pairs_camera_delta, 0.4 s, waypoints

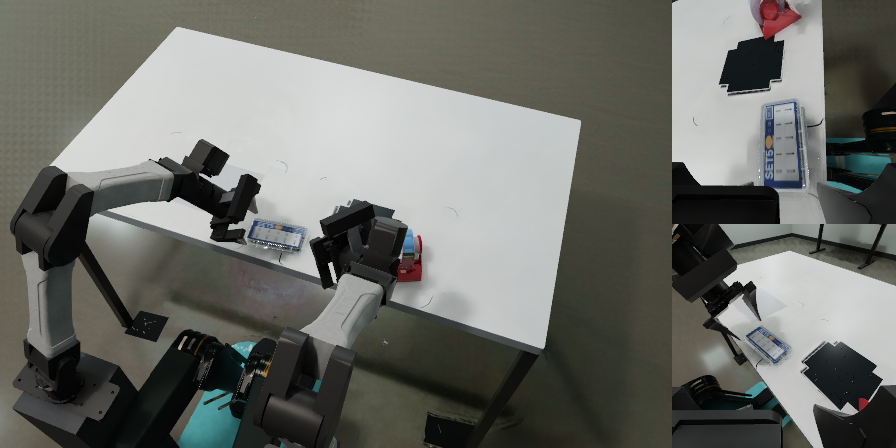R 1 70 1110, -45 -31 84, 86 -39 32, 71. L -195 5 1259, 68 42 60, -26 90 -34, 74. Camera 1049, 0 -60 -80

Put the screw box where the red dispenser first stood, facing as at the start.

R: grip=+1 | L: position x=-2 y=+6 z=+3 rotation rx=-0.4 ry=-0.4 rz=+0.6 grip=+1
